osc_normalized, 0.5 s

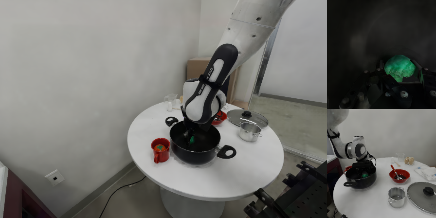R 557 93 22, 0 0 -100, -53 85 0, 54. Camera 137 403 501, 82 -33 -47, -40 -91 -7

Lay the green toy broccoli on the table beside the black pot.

[-0.068, 0.076, 0.309, 0.001, 0.003, -0.191, 0.69]
